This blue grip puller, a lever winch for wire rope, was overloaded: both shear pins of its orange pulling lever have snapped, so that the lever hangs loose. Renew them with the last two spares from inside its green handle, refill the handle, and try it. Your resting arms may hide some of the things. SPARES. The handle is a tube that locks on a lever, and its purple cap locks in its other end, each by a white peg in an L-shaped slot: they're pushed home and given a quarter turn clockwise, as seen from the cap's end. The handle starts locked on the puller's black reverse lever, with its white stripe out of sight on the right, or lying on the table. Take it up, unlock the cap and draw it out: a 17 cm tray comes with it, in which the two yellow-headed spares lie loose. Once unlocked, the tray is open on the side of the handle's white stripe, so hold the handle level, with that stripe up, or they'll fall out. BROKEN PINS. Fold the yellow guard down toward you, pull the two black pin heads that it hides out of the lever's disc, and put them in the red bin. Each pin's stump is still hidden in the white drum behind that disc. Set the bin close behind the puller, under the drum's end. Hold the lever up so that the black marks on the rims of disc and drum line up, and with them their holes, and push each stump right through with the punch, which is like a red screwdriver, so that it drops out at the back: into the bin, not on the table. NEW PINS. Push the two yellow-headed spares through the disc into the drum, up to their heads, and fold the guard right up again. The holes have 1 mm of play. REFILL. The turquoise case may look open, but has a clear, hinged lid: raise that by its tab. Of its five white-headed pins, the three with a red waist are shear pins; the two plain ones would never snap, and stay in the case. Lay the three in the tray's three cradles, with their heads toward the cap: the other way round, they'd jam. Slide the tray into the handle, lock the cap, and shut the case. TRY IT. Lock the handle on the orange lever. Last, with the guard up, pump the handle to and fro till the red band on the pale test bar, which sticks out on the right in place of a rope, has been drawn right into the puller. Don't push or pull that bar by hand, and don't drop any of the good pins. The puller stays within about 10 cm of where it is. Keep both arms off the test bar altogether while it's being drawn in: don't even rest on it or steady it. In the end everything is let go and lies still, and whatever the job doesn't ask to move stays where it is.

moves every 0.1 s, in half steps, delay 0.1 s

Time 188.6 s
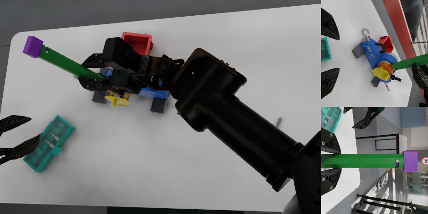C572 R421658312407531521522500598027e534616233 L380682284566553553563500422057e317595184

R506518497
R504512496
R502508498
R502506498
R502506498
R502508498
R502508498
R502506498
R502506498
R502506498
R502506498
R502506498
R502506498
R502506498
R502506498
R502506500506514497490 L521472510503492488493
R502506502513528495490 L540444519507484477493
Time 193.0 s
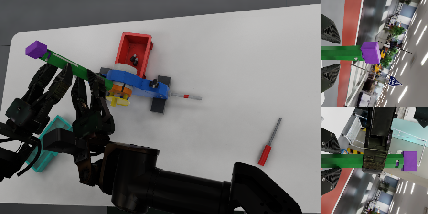C572 R423659313474511596590466528027e521637225 L419644314552505586581464453027e327605211

R504506502 L500500502500500500474
R504506502 L500500502500500500474
R504506502 L500500500500500500474
R504506502498502500524
R504506502498502500524
R504504502498502500521
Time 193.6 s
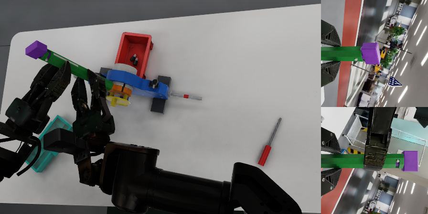C572 R424661313475513596590466528040e521637225 L419644314552505586581464453027e327605211

R500492502500500500510
R498492502
R498492502
R500496502
R498496500
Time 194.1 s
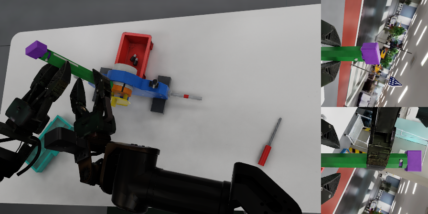C572 R424661313475513596590466528049e522637225 L419644314552505586581464453027e327605211

R507494473
R514492445
R547506429
R573516424
R597522431 L502500500504514498490
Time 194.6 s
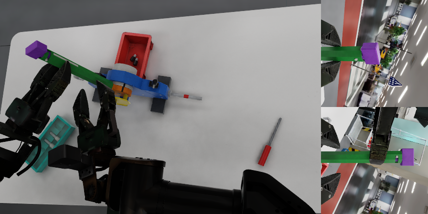C572 R432659301475512596590466528049e531637220 L419644314552505586581464453027e327605211

R596522435 L502498500510528497490
R582522449e577496441 L500500498514532498490
R563520459e559498446 L500500498514534498490
R533512478 L500500500514534498490
R513504493 L502500500514534498490
